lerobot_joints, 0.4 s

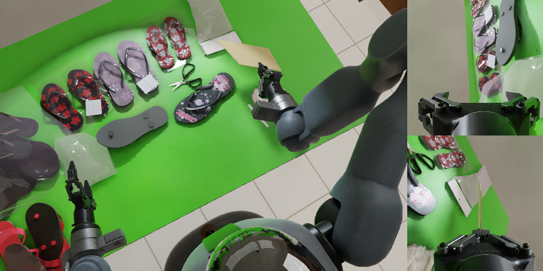R joints 59 43 -147 126 78 -6 70, 474 -376 145, 83 -26 -49, 31 -51 80, 2. L joints 94 -36 -29 -133 46 21 14, 446 228 179, 91 -21 -36, -35 8 -93, 102. Camera 119 30 1200, 23 -13 -96, -51 -86 0
{"right_j1.pos": 59.1, "right_j2.pos": 42.9, "right_j3.pos": -146.6, "right_j4.pos": 126.0, "right_j5.pos": 78.3, "right_j6.pos": -5.5, "right_j7.pos": 69.5, "right_grip.pos": 2, "left_j1.pos": 93.9, "left_j2.pos": -35.8, "left_j3.pos": -29.1, "left_j4.pos": -132.7, "left_j5.pos": 46.0, "left_j6.pos": 21.3, "left_j7.pos": 14.3, "left_grip.pos": 99}

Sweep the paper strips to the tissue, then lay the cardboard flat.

{"right_j1.pos": 31.6, "right_j2.pos": 27.0, "right_j3.pos": -144.0, "right_j4.pos": 123.7, "right_j5.pos": 36.4, "right_j6.pos": -19.6, "right_j7.pos": 87.7, "right_grip.pos": 0, "left_j1.pos": 93.9, "left_j2.pos": -35.8, "left_j3.pos": -29.1, "left_j4.pos": -132.7, "left_j5.pos": 46.0, "left_j6.pos": 21.3, "left_j7.pos": 14.3, "left_grip.pos": 100}
